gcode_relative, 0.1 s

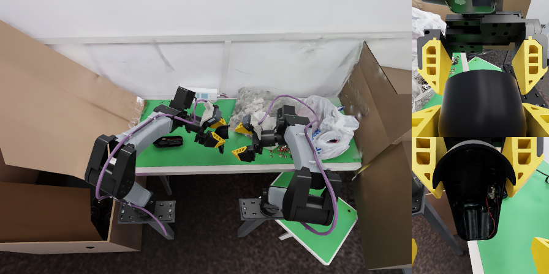R 196 -107 205, 16 90 -40, 97 -22 -12, 93. L 211 -57 229, -24 -93 -29, -97 21 13, 57. Camera -194 20 899, 51 -2 -86, -3 -100 1

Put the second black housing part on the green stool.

T2 G91 G1 X0.0 Y0.0 Z0.0 A0.0 B0.0 C0.0 S46.5
